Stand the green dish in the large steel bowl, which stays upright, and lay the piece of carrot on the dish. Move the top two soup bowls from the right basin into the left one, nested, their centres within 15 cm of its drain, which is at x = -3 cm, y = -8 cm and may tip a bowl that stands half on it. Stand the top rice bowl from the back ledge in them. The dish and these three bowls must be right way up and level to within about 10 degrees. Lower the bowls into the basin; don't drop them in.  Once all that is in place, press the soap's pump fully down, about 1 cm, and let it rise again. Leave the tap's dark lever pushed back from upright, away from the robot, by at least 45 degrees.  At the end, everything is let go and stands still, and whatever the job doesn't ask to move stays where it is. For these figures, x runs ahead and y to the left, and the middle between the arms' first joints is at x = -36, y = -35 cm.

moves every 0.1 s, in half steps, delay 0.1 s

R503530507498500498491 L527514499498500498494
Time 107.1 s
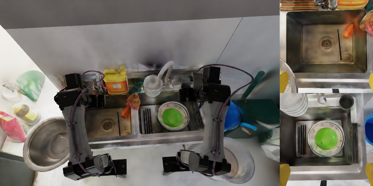C558 R561666348495588548600502507095 L436672342498590544600500504094

R508558514496498497491 L555526500495498493494
R508554514496498497495 L551526500495498493500
R510548520503496494486 L553524500498492491491
R513546527507496493486 L555524500500488492491
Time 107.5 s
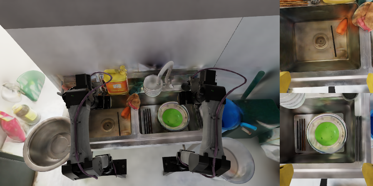C558 R561677349494591542600503507081 L444676342503592540600497501085

R515566529505496493492 L571532501498488489495
R514546525507496493500 L555522502500488492500
R517544530510496492487 L550522505500484490491
R518548532510496492487 L556526505500484490491
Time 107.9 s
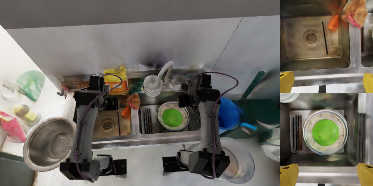C558 R562688350494592539600502509070 L455681342506593537600493501079

R518566532506496491493 L569534503498486489495
R515548527505498493500 L555526502500488492500
R516548532505498493486 L551524508500486492491
R518556534505498493486 L555528509500484492491
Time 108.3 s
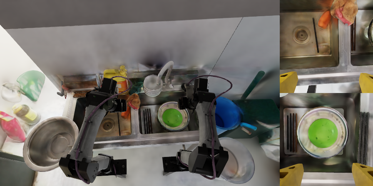C558 R563698352496592538599500511058 L466686341509593535599489503070

R520576532502496492492 L568538509496486489495
R517560528502496492500 L553534508496488491500
R519556530503496493486 L553538512496486491491
R520558534505496493486 L559540513498486491491
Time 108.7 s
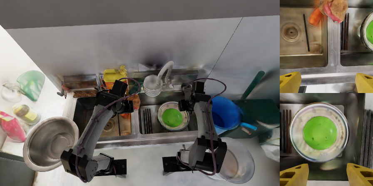C558 R565710355497593536599498512042 L476691341513594533599484506060

R520574532503498493493 L571548514496488491495
R517560528501498494500 L557538513497490493500
R517558530503498493487 L552540518497488493493
R518558534505496493487 L555542521499488494493
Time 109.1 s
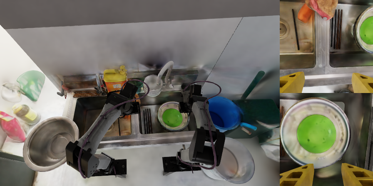C558 R566722358498594533599497513029 L487697342516594530598481508052

R520576532502496492492 L565552521497490493500
R517562526501496494500 L554544516499492496500
R519560528503498493487 L551546520499492496493
R519560530503498493487 L552548524501490494493
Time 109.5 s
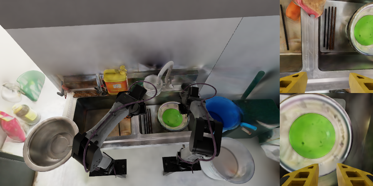C558 R568733360500595531599495515016 L496704344518594528597479509046

R520576532502496492493 L560558528499492496500
R518562524502496492500 L547550521498492498500
R516552521503498493491 L546550523500494498495
R516544523505498493491 L548552527503494496495
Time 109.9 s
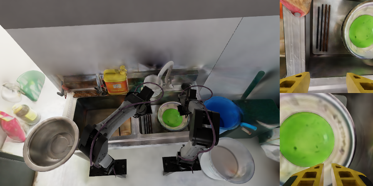C558 R569743362501596529598494517005 L504711346519595527597478511041

R517550526503498494500 L555562533502494498500
R513544517 L544554525500494498500
R510524510 L541554528502494498495
R509506508 L545550533504494499495
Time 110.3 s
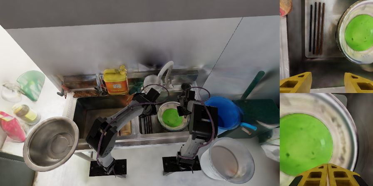C558 R570751365502596529598492517000 L512721349519595526597477512036

R507502505 L554560539504494499500
R508502502 L545548533
R506504499 L548540538507496497500
R506504499 L549534542507496497500
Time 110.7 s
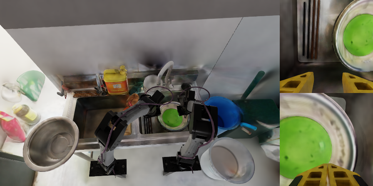C558 R571750366503595531598492517000 L518730352518595525597478513033

R504504499 L551538544507496497500
R502504498 L544542535504496499500
R500504498 L528530524504496499500
R500504498 L524520523504496499493
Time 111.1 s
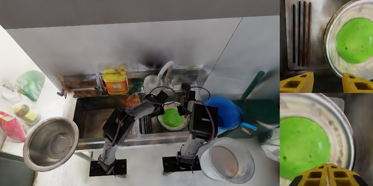C558 R571751366503595531598491517000 L525738357519595525597477513033

L524516523506496499493
L524518523506496499500
L519520518
L515518515
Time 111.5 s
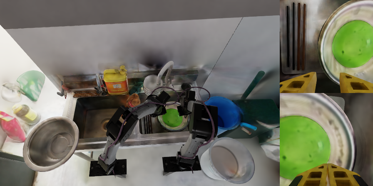C558 R571751366503595530598491518000 L528739358520594527596476513027

L515514517
L515514517
L515516517
L511514514
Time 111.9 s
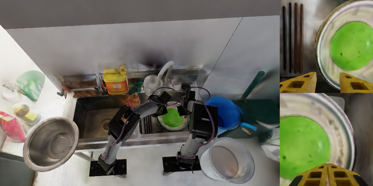C558 R571751366503595530598491518000 L530742360520594527596476513027

L508510512
L504506509
L502504509
L502504509
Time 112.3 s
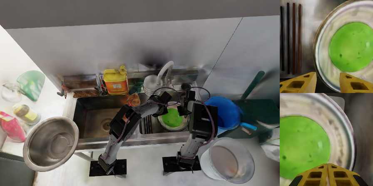C558 R571751366503595530598491518000 L531743360520594528596476513027

L503504507
L501504504
hold
hold
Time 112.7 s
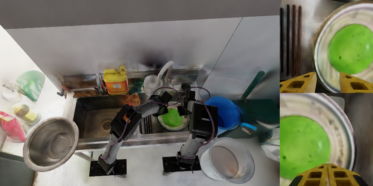C558 R571751366503595530598491518000 L531743361519594528596476514027

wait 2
R507518505498500491500
R514536511497500483500
R521556516497502473500
R528562526498502467500
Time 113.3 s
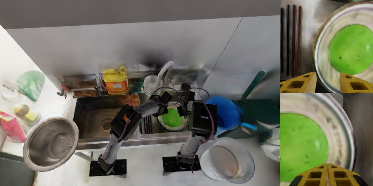C558 R573755365507596528598488517000 L531743361519594529596476514027

R527554532500500465500
R528546534504500466500
R518544524503500476500
R508550512500498488500
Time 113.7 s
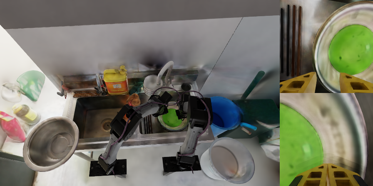C558 R576768365522595522595474518000 L531743361519594529596476514027

R502532511499498494500
R497522504498498498500
R495520493494500499500
R493528484491502504500
